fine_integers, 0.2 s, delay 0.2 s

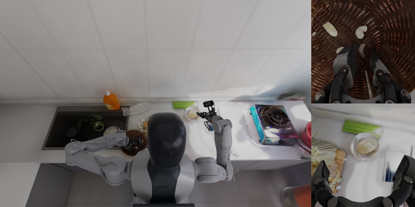R 459 -352 292, 78 20 -59, 24 -97 -2, 121. L 252 235 28, 0 -21 -98, -100 -2 1, 20. Camera -147 36 1379, 53 -1 -85, -1 -100 0
45868,-35228,29194,-26736,-3071,-13570,12060,25215,23480,2756,21320,-20796,2213,1951

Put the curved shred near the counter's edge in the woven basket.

45868,-35228,29195,-26736,-3071,-13571,12060,27134,24275,11211,24509,-17097,2920,6464
